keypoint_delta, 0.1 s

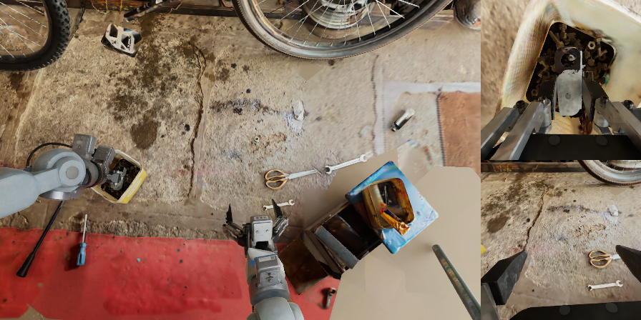R 43 793 99, -11 57 81, 99 2 12, 101. L -340 965 190, 7 99 14, 99 -5 -15, 27. Camera 1028, 2 97 25, 100 -2 0

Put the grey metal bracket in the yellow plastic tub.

L501499503515499498486500502
